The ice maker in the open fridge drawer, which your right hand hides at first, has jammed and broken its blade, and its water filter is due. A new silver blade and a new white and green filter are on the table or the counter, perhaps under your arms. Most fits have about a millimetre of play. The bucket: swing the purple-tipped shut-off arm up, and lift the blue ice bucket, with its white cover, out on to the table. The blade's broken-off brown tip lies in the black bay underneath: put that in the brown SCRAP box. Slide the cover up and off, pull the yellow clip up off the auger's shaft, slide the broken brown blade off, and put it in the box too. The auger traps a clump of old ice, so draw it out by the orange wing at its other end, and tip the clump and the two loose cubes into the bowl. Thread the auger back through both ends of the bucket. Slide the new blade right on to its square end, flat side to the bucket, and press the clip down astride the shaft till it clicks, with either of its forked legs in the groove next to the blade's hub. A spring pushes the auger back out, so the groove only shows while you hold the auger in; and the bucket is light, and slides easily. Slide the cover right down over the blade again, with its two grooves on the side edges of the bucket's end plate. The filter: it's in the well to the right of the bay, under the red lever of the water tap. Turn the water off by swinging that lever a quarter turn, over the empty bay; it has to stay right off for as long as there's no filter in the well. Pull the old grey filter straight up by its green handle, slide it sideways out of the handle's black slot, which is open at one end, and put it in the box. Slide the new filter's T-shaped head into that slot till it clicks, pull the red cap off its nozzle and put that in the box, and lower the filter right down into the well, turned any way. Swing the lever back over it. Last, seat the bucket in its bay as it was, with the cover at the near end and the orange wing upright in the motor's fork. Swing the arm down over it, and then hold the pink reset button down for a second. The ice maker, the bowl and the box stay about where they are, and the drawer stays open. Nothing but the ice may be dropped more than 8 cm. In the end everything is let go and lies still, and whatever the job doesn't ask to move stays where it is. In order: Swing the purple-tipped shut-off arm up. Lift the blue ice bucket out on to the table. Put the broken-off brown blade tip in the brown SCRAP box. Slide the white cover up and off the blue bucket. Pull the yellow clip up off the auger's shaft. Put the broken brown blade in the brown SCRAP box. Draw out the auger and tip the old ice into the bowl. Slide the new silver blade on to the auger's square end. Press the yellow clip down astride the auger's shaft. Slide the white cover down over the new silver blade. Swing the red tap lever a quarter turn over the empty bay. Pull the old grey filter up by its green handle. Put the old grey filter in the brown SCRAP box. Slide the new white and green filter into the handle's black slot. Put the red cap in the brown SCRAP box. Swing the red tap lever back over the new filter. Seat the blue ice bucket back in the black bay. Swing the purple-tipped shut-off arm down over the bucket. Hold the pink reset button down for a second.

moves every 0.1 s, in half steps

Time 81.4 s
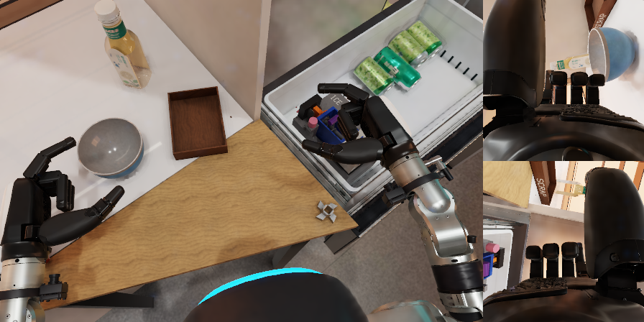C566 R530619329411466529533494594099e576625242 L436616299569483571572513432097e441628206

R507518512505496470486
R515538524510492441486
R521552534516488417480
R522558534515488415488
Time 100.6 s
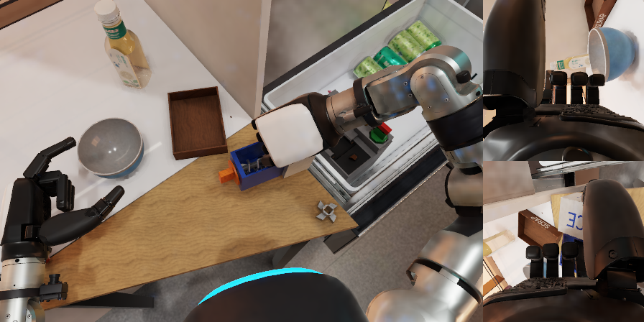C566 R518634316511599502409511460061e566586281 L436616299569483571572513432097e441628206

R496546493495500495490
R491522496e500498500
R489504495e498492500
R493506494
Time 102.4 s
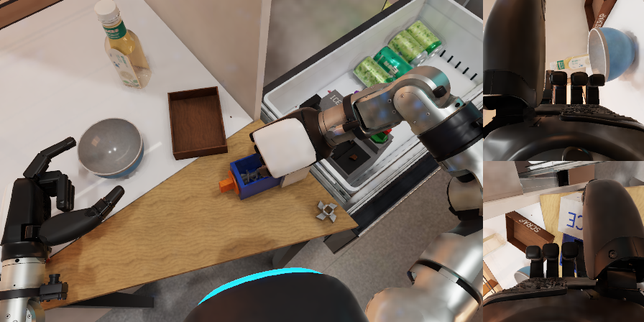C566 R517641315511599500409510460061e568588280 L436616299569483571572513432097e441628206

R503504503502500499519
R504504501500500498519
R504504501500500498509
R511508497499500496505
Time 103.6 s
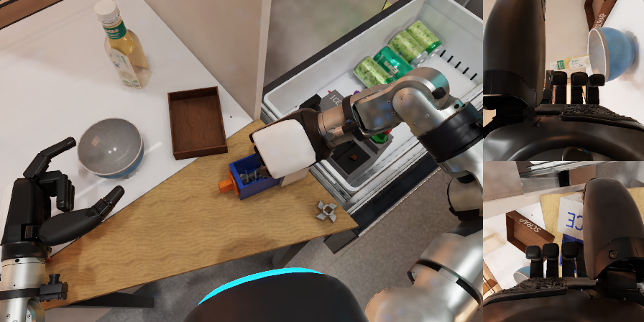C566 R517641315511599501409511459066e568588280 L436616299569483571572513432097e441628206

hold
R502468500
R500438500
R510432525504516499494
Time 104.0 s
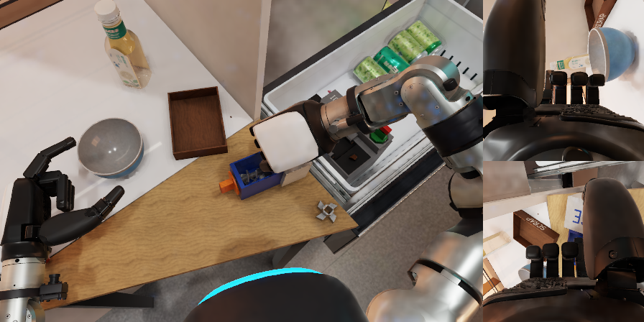C566 R517634316512599503409512461066e567585280 L436616299569483571572513432097e441628206

R521446548509532498494
R536472573514554493489
R546488590519570488490
R553506577518582486487
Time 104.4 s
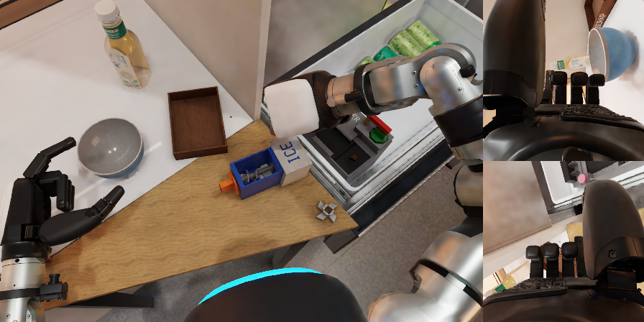C566 R525630329521597508403522494056e567582280 L436616299569483571572513432097e441628206

R556518557516584483492
R554534532514584487488
R554546522514584487492
R556560516518586494492
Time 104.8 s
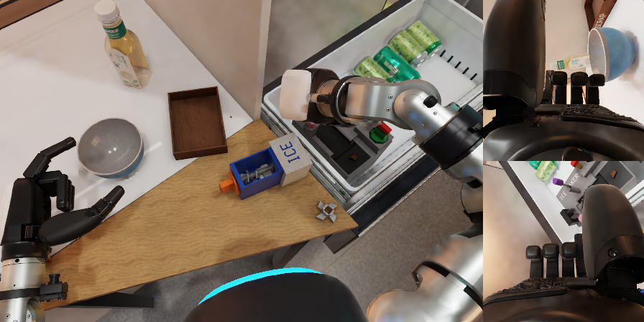C566 R536638335534594501415530543040e569586278 L436616299569483571572513432097e441628206

R554566515523586499500
R555574509531584510500
R556572506539580516500
R549572492546576524500
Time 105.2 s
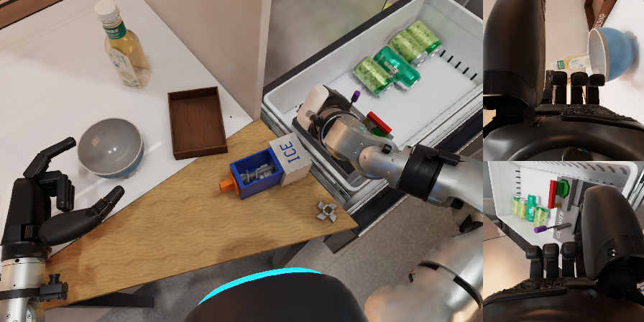C566 R547655333529596495447521582036e570595278 L436616299569483571572513432097e441628206

R535568482549570526500
R514532493538542520500
R500498510526518511500
R496480517516500502500
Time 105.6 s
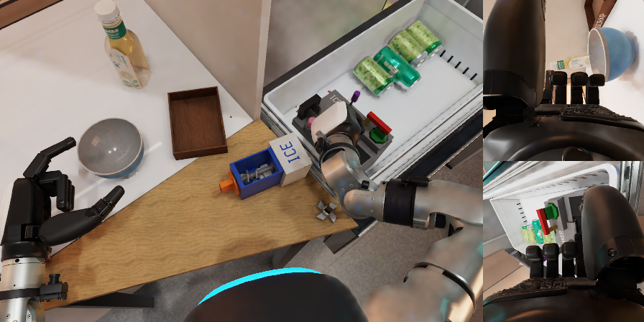C566 R551662331520598503470503595036e570603278 L436616299569483571572513432097e441628206

R493488513510496500500
R493488513509494498500
R493490511509494498500
R494492507504496499500
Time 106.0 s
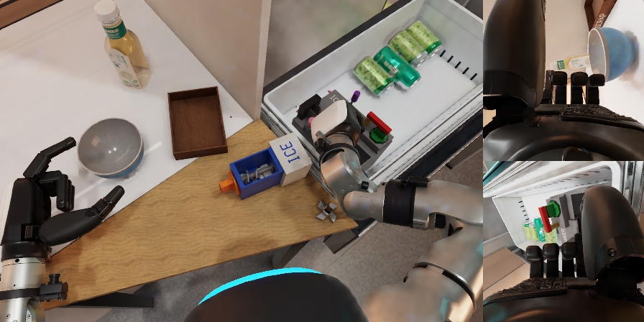C566 R551661332520598506469500595036e570603278 L436616299569483571572513432097e441628206

R493494504
R495498503
R498498501
hold
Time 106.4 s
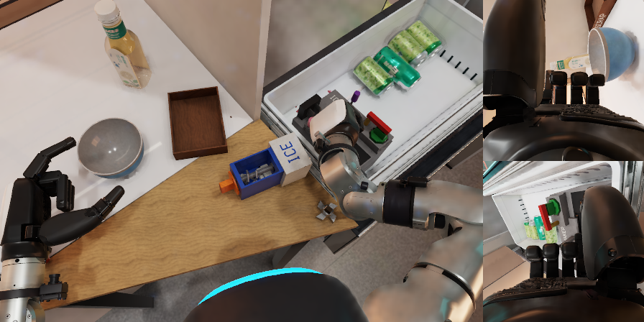C566 R550661332520598507468500595036e570603278 L436616299569483571572513432097e441628206

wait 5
R502510507498500510500
R502522515495500519500
R503532519492500525500
R506536518491502527500
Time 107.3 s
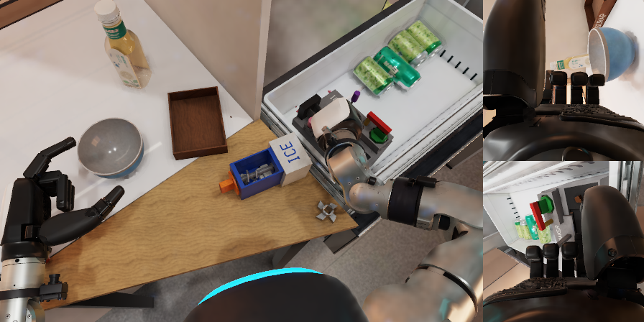C566 R550664334509599505467499594036e572603276 L436616299569483571572513432097e441628206

R505522512493502519500
R505510505498502510500
hold
R504504499
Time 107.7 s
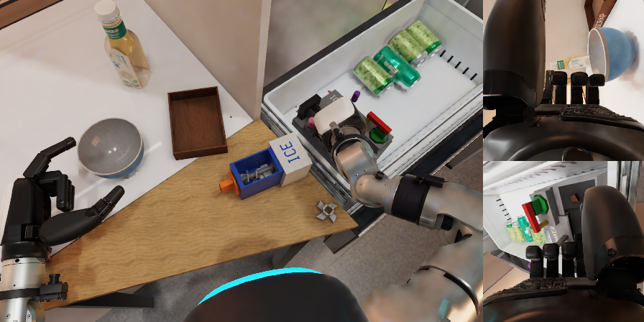C566 R550666336503600503467498595036e573604275 L436616299569483571572513432097e441628206

R504504499
R504504499
hold
hold
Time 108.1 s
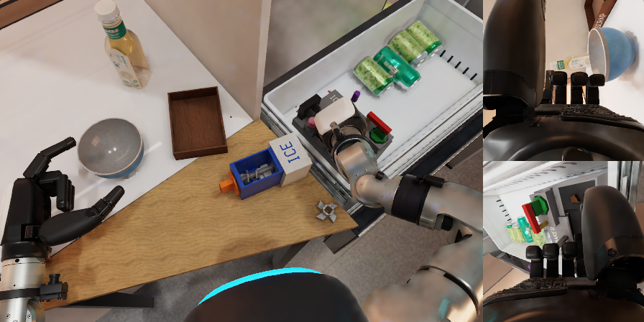C566 R551666336503600503468499595036e572604275 L436616299569483571572513432097e441628206

hold
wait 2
R516508500500514502500
R535518500499530504500
R549524502499542506500
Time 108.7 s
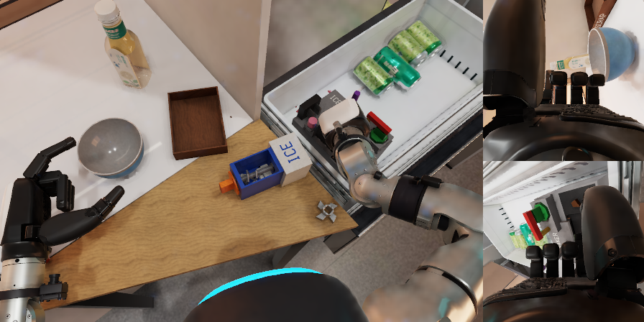C566 R554669336502600502477499597036e572605275 L436616299569483571572513432097e441628206

R553524501499544506500
R555522501499544506500
R555522501499544506500
R539516499499530504500
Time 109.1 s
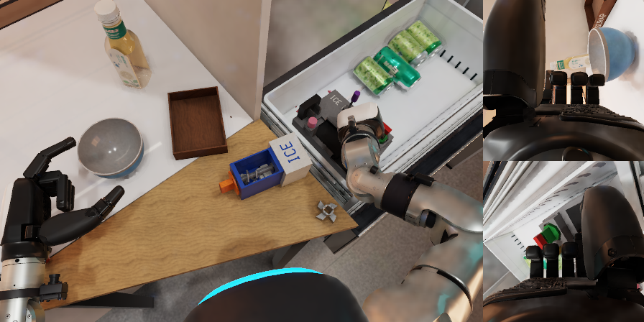C566 R562673336498600501502499600036e570609276 L436616299569483571572513432097e441628206

R521508497500514500500
R507510498
R502516500
R502522500
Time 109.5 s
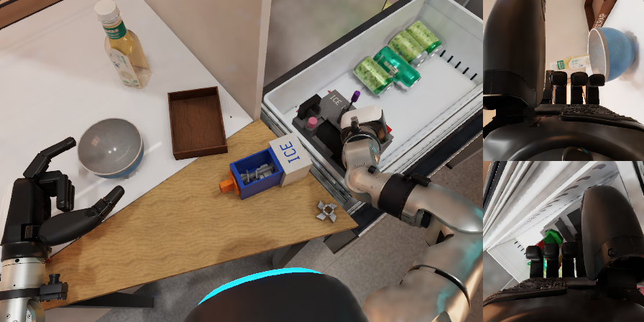C566 R563675336498600502506499600036e569610276 L436616299569483571572513432097e441628206

R506522499
R504522499
R502524499
R500516500
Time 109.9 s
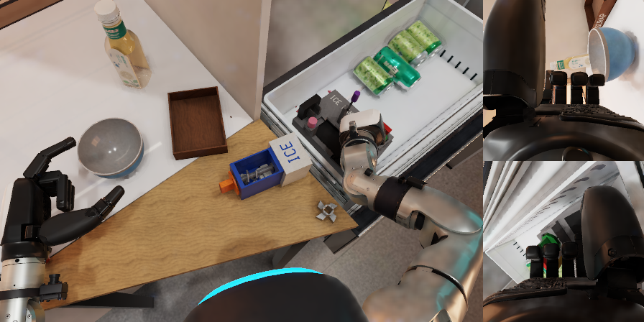C566 R564678336498600502507498600036e568612276 L436616299569483571572513432097e441628206

R500508500
R502506499499500498486
R500508498498498500486
R500510498498498500494
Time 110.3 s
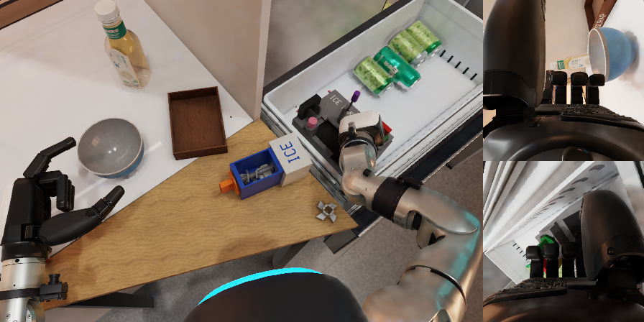C566 R564680336498600502507499600021e568613276 L436616299569483571572513432097e441628206

R500512498
R502508500
R502506500
R501506496499498498481
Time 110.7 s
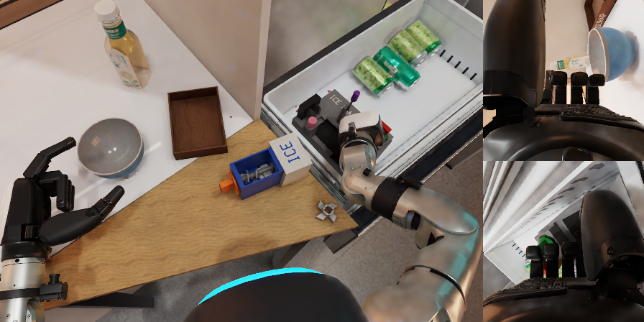C566 R564680337498600502507498600016e568614276 L436616299569483571572513432097e441628206

R501506496499498498481
R501504496499498498493
R501504496499498498493
R501504496499498498493
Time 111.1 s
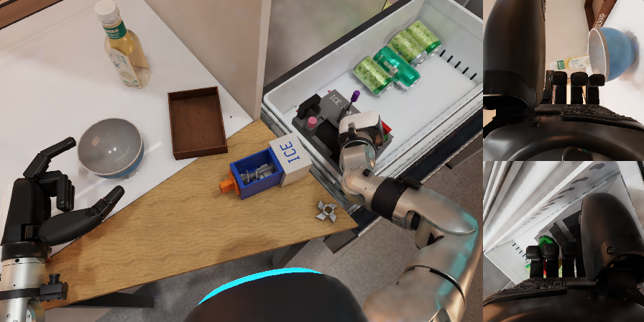C566 R564680337498600502507498600011e568614276 L436616299569483571572513432097e441628206

R501504496
R501504496
R499504496
R499504496
R499504496
R499504496
R499504496
R499502496
R499482496
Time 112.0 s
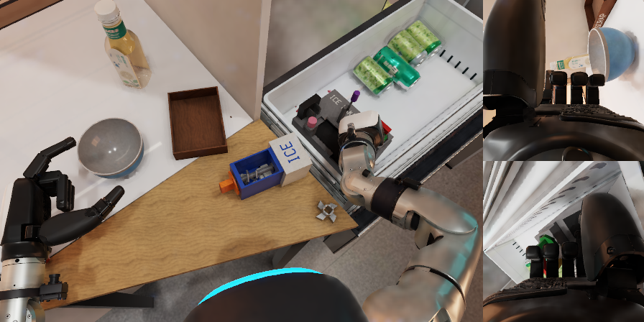C566 R564680336499600502506498600011e568613276 L436616299569483571572513432097e441628206

R499462496
R498442500
R496430509
R497448512506500501493
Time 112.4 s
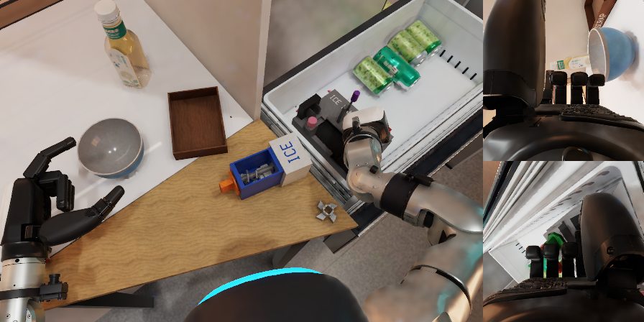C566 R565673334499600499506501600011e570609276 L436616299569483571572513432097e441628206

R497470512
R497484514
R499484514506500501493
R501484515506500501493
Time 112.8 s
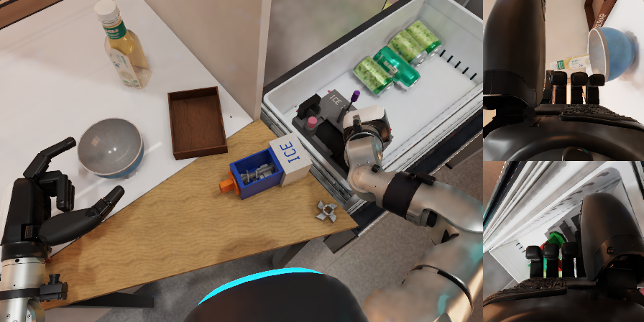C566 R564672334499600498506502600011e570608276 L436616299569483571572513432097e441628206

R501484515506500501493
R499488512
R501492506
R501496504
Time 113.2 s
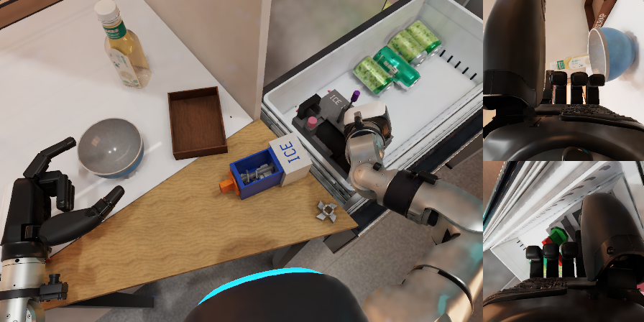C566 R564671336499600500506500600011e570607276 L436616299569483571572513432097e441628206

hold
hold
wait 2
R472462489509488498493
R446422478518476494493
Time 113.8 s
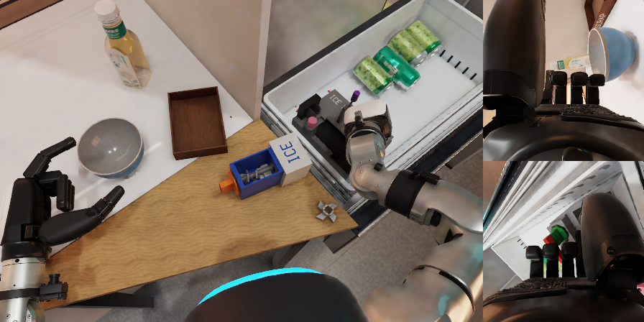C566 R563667335499600503503497600011e571606276 L436616299569483571572513432097e441628206

R428390491527468492493
R424384506526468494493
R426386515524470496493
R428390517521470497493
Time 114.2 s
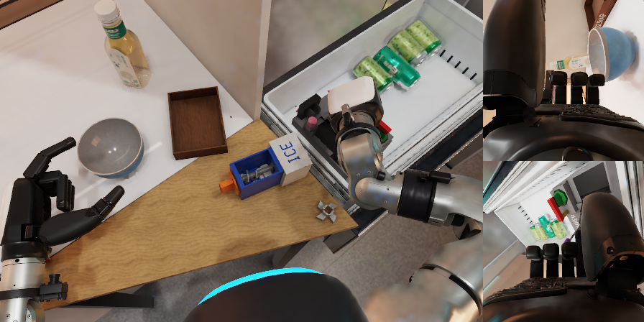C566 R551648337500598518487483598011e572598276 L436616299569483571572513432097e441628206

R414400506518464500493
R407406494518462502493
R393422476515460508493
R385440464510462511493
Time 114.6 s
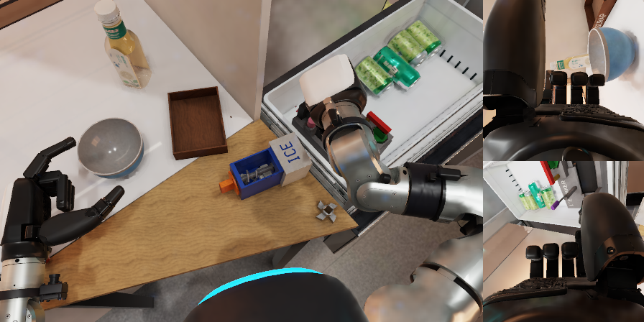C566 R532630336492596527465471589011e570593278 L436616299569483571572513432097e441628206

R376464453503462513493
R373478448501464513493
R372494450497466512493
R374504452496468509493
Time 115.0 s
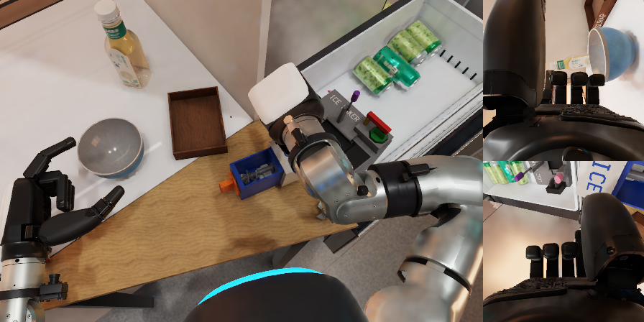C566 R508626327478595523448468579011e561594285 L436616299569483571572513432097e441628206

R376514478489476501493
R377518505487484495493
R394532546479498485493
R409546570472504479493
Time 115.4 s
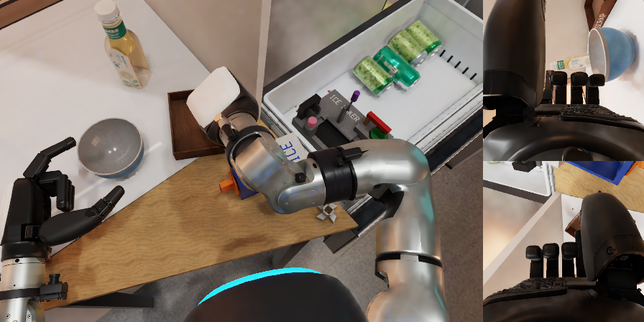C566 R485630328479597513439477575011e543596291 L436616299569483571572513432097e441628206

R437552581468510478493
R459556576468512480493
R480562555475510484493
R493568535482506489493
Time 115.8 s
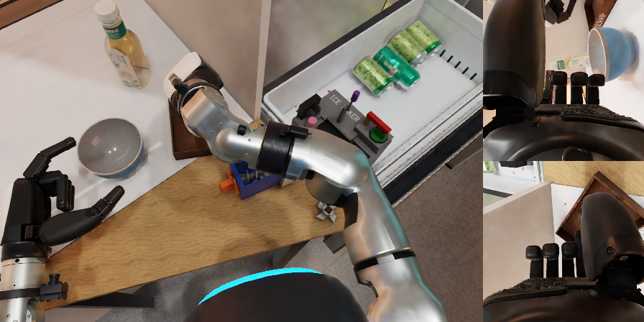C566 R478640339490599498442496581011e527596291 L436616299569483571572513432097e441628206

R502544519493504494493
R501520506
R500506500
R499504498
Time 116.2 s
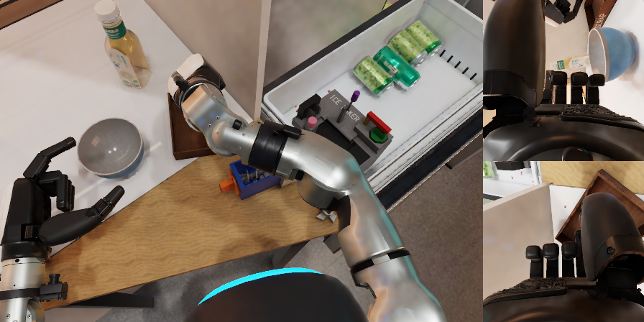C566 R478643342491599496444498583011e525598290 L436616299569483571572513432097e441628206

R497504497
R497504495
R499502498
hold
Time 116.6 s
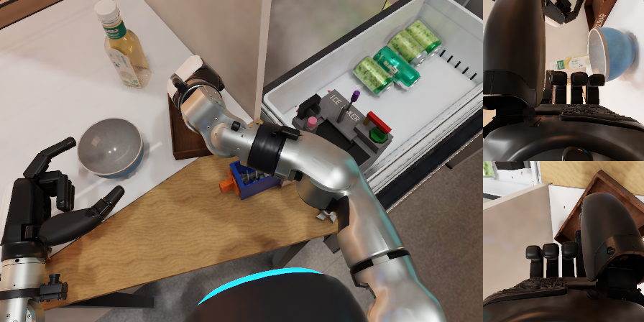C566 R478644341492600496443499582011e524598290 L436616299569483571572513432097e441628206

hold
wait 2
R500512500
R500528500
R500538500
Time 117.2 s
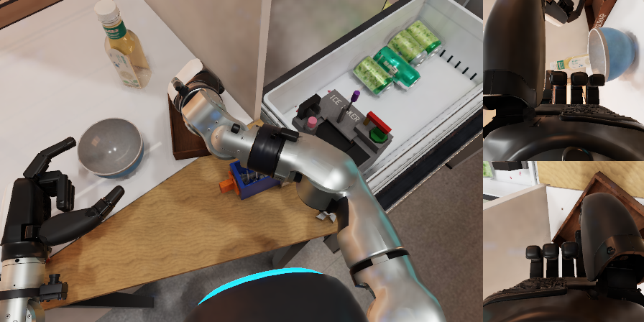C566 R478647341492600495443499582011e524599290 L436616299569483571572513432097e441628206

R500542500
R501526504
R501512504
R503502505502500499523
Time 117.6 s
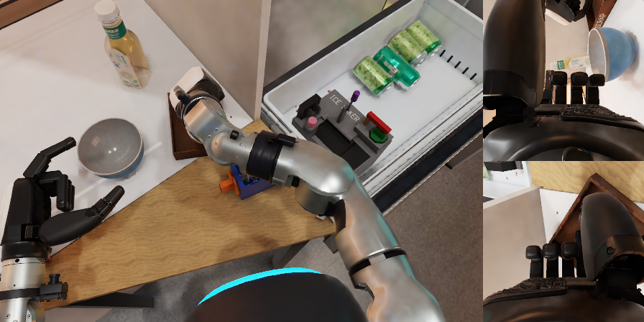C566 R478651341492600495442499582011e524601289 L436616299569483571572513432097e441628206

R501502502500500498523
R501502502500500498515
R501502502500500498506
hold
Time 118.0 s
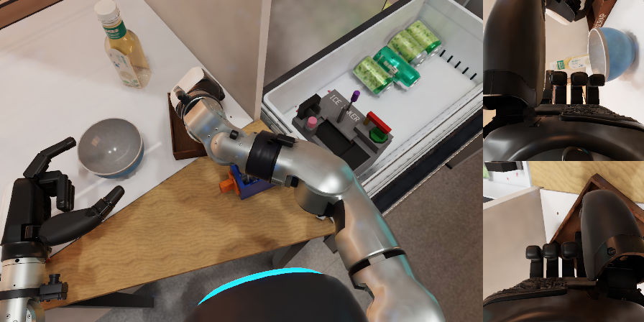C566 R478651341492600495443500582022e524601289 L436616299569483571572513432097e441628206

hold
hold
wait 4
R500468500
R500438500
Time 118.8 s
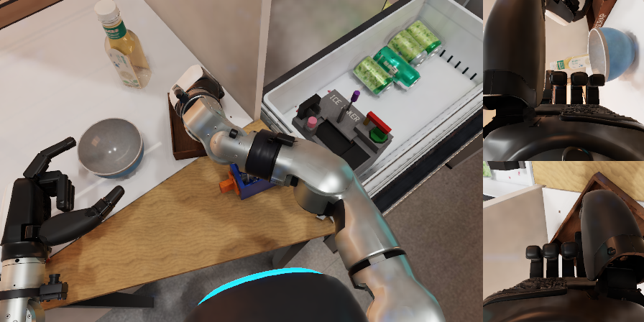C566 R478650341493600496442499582022e524601289 L436616299569483571572513432097e441628206

R508420485502502509513
R516422469503502519513
R539428444508504533528
R550434422512504544524
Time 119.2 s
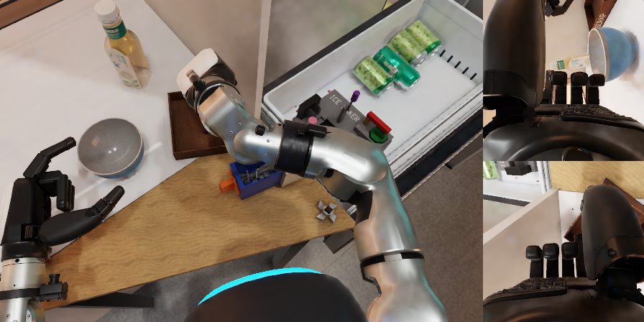C566 R485636337483599501446490583045e536596291 L436616299569483571572513432097e441628206

R565444413507504545527
R563448412504502542519
R580456427491506535531
R592466436478508530525
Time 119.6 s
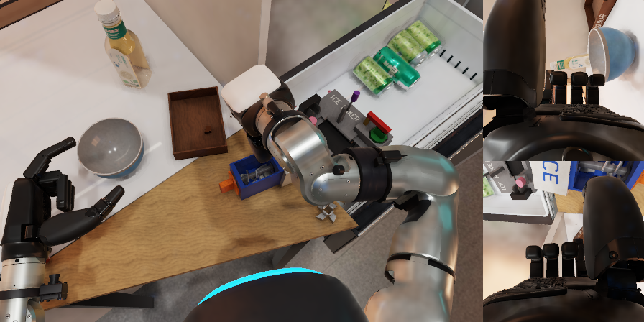C566 R500629325464593501453481586076e557598287 L436616299569483571572513432097e441628206

R602488455459510525516
R600508469448508520508
R557502485465502516506
R518488494485498511505
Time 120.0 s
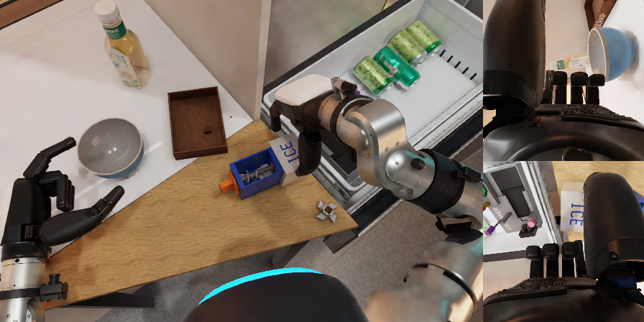C566 R515631319455587481459499591084e571600278 L436616299569483571572513432097e441628206

R495486497498496508505
R500494498499500504505
R502496499500502502505
R504498501500502502505
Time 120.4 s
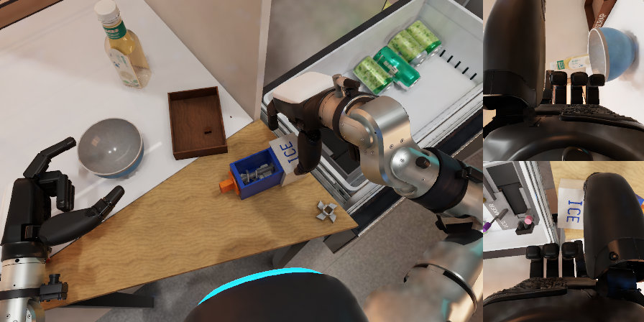C566 R514630319454587481458498591084e571599278 L436616299569483571572513432097e441628206

hold
hold
hold
hold
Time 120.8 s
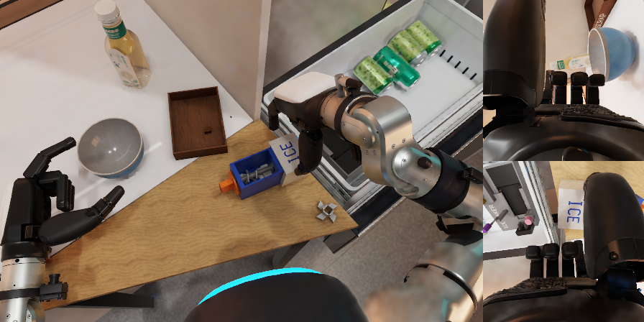C566 R515630319453586480459498591084e571600277 L436616299569483571572513432097e441628206

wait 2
R502524500
R502546500
R502556500500500500496
R498552501
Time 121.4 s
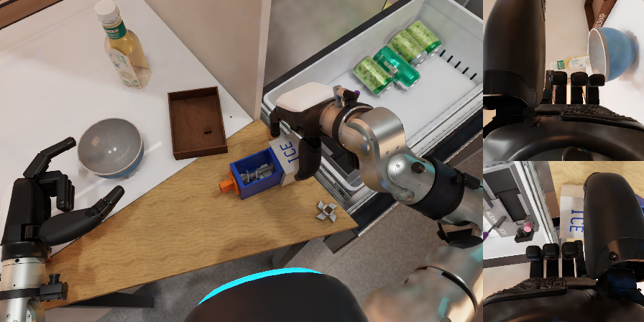C566 R516638319453586480460500592084e572603276 L436616299569483571572513432097e441628206

R496532501
R496512501
R496500501
R496500499
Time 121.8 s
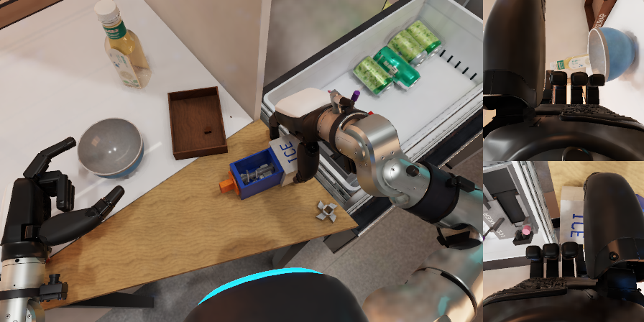C566 R516640319453586480460499592084e572604275 L436616299569483571572513432097e441628206

R496500499502498500473
R496500499502498500473
R498500500502498500488
R499500498500500500491
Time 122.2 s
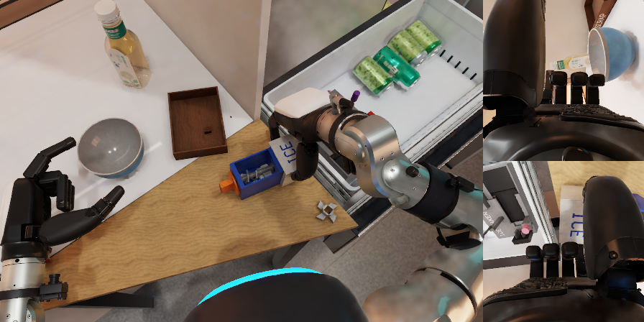C566 R515640319453586480459498591072e572604275 L436616299569483571572513432097e441628206

R499500498500500500491
R500502498500500500491
hold
hold
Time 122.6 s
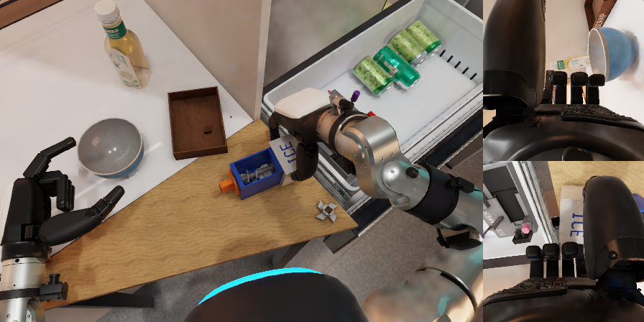C566 R515640319453586481459498591072e572604275 L436616299569483571572513432097e441628206

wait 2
R500488500
R500474500
R500458498
R500446502
R501438502
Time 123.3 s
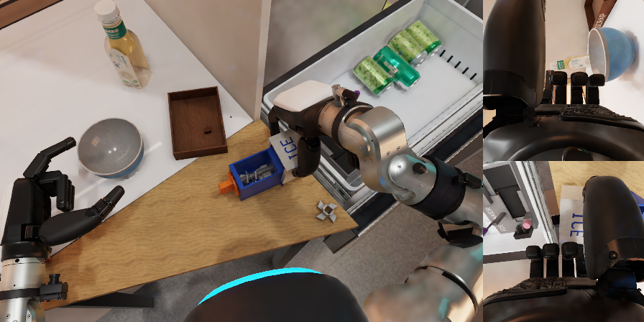C566 R515634319454586480458498591072e572601276 L436616299569483571572513432097e441628206

R503436503
R504434501
R504434501
R506456501
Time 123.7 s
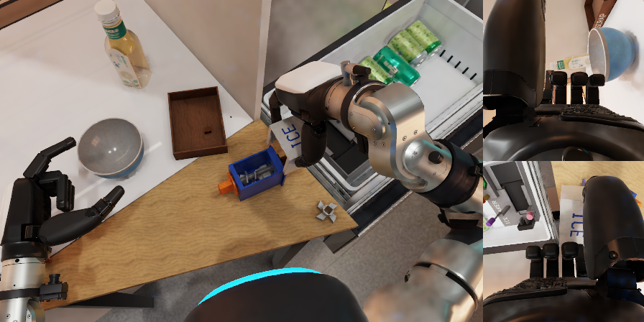C566 R514622319453586481458497591072e570596279 L436616299569483571572513432097e441628206

R505480503
R505494503
R503494503
R501496502
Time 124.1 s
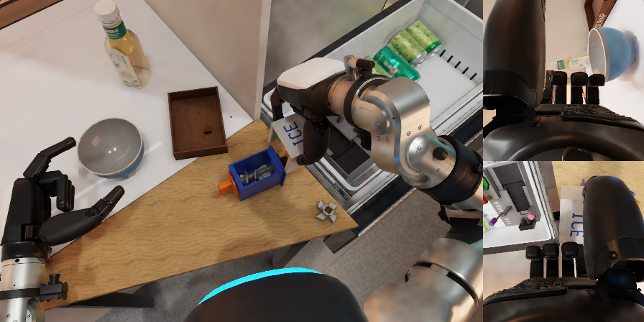C566 R515622319454586480458498591072e570595279 L436616299569483571572513432097e441628206

R501494502
R501496502
R501498502
hold
